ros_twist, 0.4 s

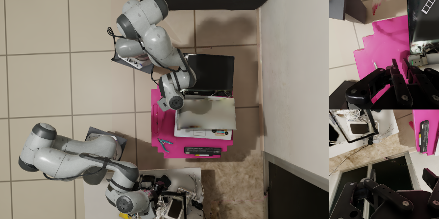R 345 -362 393, 47 2 -88, 0 100 2, 87. L 233 136 102, -7 15 -99, 99 16 -4, 16. Camera 183 36 2012, 2 0 -100, 94 33 2

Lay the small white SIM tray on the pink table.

right_twist: {linear: {x: 0.000, y: 0.000, z: 0.000}, angular: {x: 0.00, y: 0.00, z: 0.00}}
right_gripper: {position: 0.087}
left_twist: {linear: {x: 0.050, y: 0.112, z: -0.001}, angular: {x: -0.09, y: 0.06, z: -0.40}}
left_gripper: {position: 0.016}
